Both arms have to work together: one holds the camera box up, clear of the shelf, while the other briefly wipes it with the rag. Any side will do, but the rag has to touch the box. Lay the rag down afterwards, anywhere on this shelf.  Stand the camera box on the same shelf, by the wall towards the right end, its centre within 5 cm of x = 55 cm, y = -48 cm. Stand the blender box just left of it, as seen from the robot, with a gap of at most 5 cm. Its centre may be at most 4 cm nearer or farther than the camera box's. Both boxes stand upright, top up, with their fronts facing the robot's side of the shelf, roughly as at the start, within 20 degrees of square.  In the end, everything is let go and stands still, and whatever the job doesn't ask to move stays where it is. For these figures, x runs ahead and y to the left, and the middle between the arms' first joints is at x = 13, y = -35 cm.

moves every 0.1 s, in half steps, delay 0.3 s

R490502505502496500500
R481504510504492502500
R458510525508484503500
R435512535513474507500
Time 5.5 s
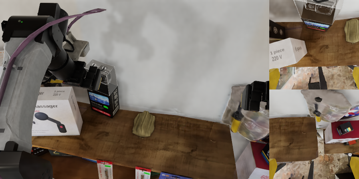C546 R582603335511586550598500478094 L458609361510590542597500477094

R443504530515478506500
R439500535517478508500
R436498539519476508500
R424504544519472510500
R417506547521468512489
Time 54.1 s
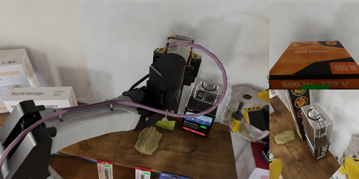C546 R578612346442551563574501567080 L530589377529494596596497471093

L513566507482500524500
L513564507482500524500
L510560499484500522500
L505550491488500517500
L495536468491500513500
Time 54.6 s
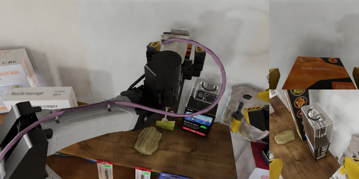C546 R578612346442551563574501567080 L529587377527491596596494472094

L484528449493500511500
L472514431495500509500
L464496425496498504500
L463492434496496504500
L472502461497494506500
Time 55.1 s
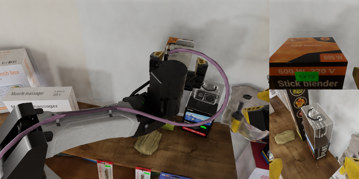C546 R578612346442551563574501567080 L531593370530498595595500470094

L475516473495494511500
L479522476495494513500
L481520470495496513500
L481510472497498508500
L480508478497496508500
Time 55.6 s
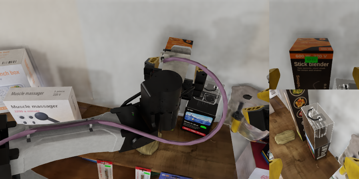C546 R578612346442551563574501567080 L527590360529497596596498471094

L482510484497496508500
L484514484495498511500
L486514483495498511500
L484512482497498510500
L486514485497498510500
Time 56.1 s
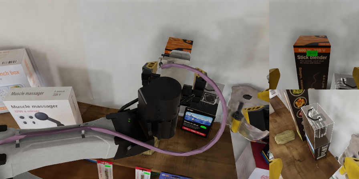C546 R578612346442551563574501567080 L526589356529496596596497471094

L487516493497498510500
L490516497497498510500
L492516499497498510500
L492516499497498510500
L492516499497500510500
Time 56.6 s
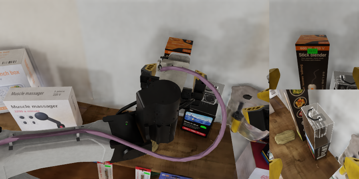C546 R578612346442551563574501567080 L525588353528497596596498471094

L494514499497500508500
L496508498
hold
hold
hold
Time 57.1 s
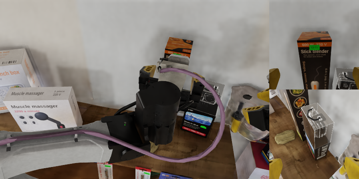C546 R578612346442551563574501567080 L524590353528499596596501472094

hold
hold
hold
hold
hold
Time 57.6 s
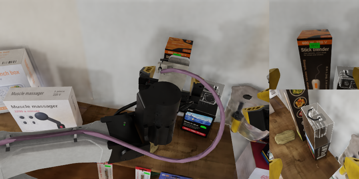C546 R578612346442551563574501567080 L524591353528500596596502472094

hold
hold
hold
hold
hold
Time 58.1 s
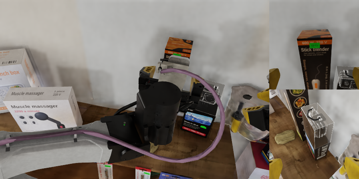C546 R578612346442551563574501567080 L524591353528500596596502472094

hold
hold
hold
hold
